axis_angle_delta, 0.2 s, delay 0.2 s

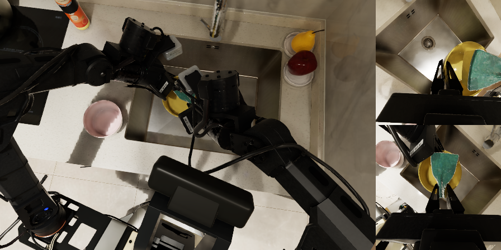R 381 68 177, 36 49 -79, 81 -59 0, 15. L 438 143 131, 40 -50 -77, -57 -79 22, 5. Camera 231 21 677, 19 8 -98, 39 -92 0

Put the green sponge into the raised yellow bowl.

right position: 0.4 1.0 -3.6; rotation: -0.46 0.51 0.73 0.3; gripper: 0.0
left position: 0.0 0.0 -0.3; rotation: 0.57 0.74 0.35 0.1; gripper: 0.0
